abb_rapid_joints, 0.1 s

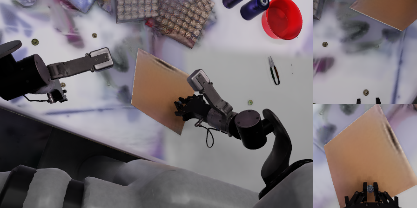R joints 2 42 -43 -118 14 58 19, 286 -81 37, 24 40 -88, 86 -51 0, 13. L joints 44 58 -4 -129 -14 52 -29, 215 260 55, 20 -24 -95, -78 -62 0, 32. Camera 77 242 867, 20 -28 -94, 27 -90 33
T_ROB_R: MoveAbsJ [2.3,41.9,-42.8,-117.8,14.1,58.2,19.3], vmax, fine, tool0;
T_ROB_R: g_MoveTo 12.7;
T_ROB_L: MoveAbsJ [44.4,58.4,-4.5,-129.1,-14.5,51.7,-29.1], vmax, fine, tool0;
T_ROB_L: g_MoveTo 32.2;

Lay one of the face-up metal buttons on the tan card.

T_ROB_R: MoveAbsJ [2.2,41.8,-43.1,-117.3,13.9,57.6,19.1], vmax, fine, tool0;
T_ROB_R: g_MoveTo 5.5;
T_ROB_L: MoveAbsJ [41.7,58.0,-1.8,-128.2,-14.3,52.3,-28.7], vmax, fine, tool0;
T_ROB_L: g_MoveTo 31.7;
